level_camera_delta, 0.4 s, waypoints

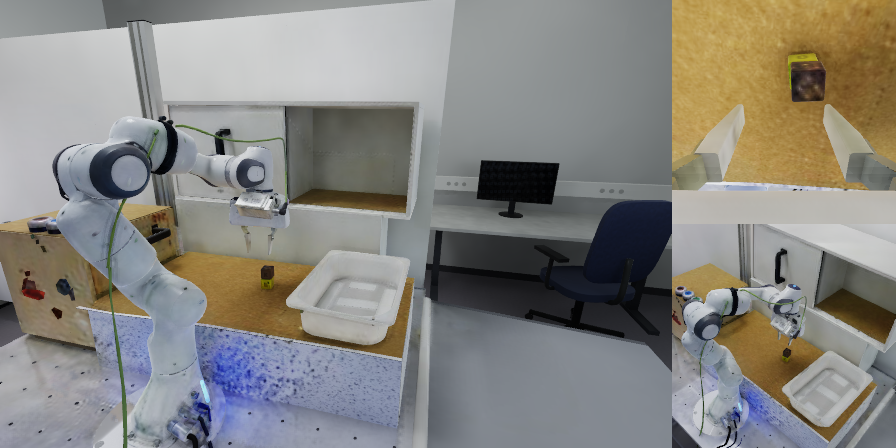R -260 426 1095, -4 99 -10, 98 2 -19, 67. Camera 561, 0 29 96, 100 0 0

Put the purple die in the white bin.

R525522505496497498499
